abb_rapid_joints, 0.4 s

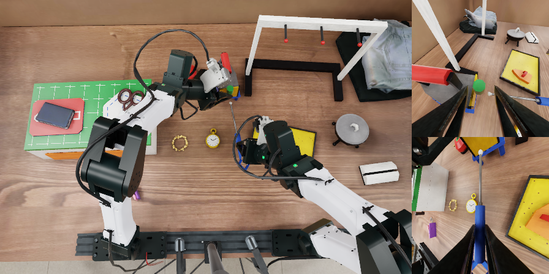R joints 26 76 28 -1 -16 33, 272 -73 80, 46 51 -72, 10 -84 -53, 16. L joints -21 118 76 -4 45 36, 432 -31 120, 22 -84 -50, -96 -27 1, 44. Camera 25 35 903, 32 0 -95, -2 -100 0
T_ROB_R: MoveAbsJ [25.7,75.7,28.3,-1.1,-15.8,33.3], vmax, fine, tool0;
T_ROB_R: g_MoveTo 15.8;
T_ROB_L: MoveAbsJ [-20.5,118.1,76.5,-4.3,45.1,35.6], vmax, fine, tool0;
T_ROB_L: g_MoveTo 43.8;

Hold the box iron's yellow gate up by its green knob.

T_ROB_R: g_MoveTo 0.0;
T_ROB_L: MoveAbsJ [-21.6,120.0,77.5,-1.9,43.7,33.7], vmax, fine, tool0;
T_ROB_L: g_MoveTo 39.8;
